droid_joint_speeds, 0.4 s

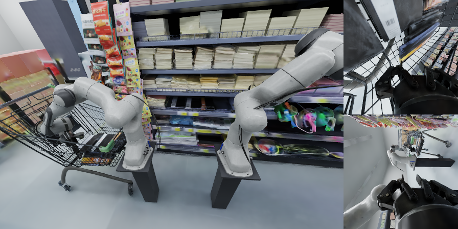R joints -99 35 52 -137 17 79 120, 233 -339 195, -32 95 0, 0 0 -100, 48. L joints 76 64 5 -82 18 105 -81, -4 819 -119, -47 -54 -70, -33 -63 71, 60. Camera -526 -7 689, 80 11 -58, 10 -99 -6

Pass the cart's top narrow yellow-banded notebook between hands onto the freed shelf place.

[0.00, 0.00, 0.00, 0.00, 0.00, 0.00, 0.00, 0.46, -0.01, 0.06, 0.00, 0.04, 0.00, 0.02, -0.01, 0.31]
